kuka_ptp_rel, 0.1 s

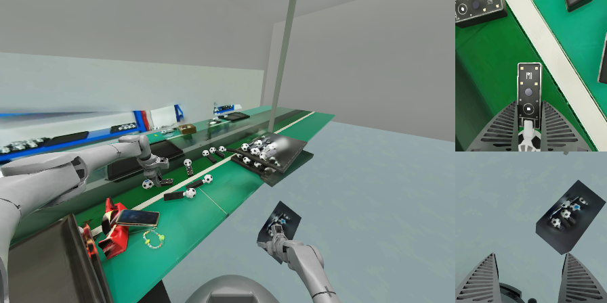R joints -68 0 0 -102 1 -55 0, 424 -223 -232, 49 1 -87, 0 -100 -1, 119. L joints -21 51 81 -55 3 15 -64, 660 462 34, 23 6 -97, -95 -20 -24, 40. Base. Camera 44 23 621, 87 0 -50, 0 -100 0

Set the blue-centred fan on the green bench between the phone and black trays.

L: PTP_REL {A1 -0.46, A2 1.34, A3 -0.96, A4 -0.35, A5 -1.20, A6 -3.66, A7 -0.53}
L: GRIP(0.0)
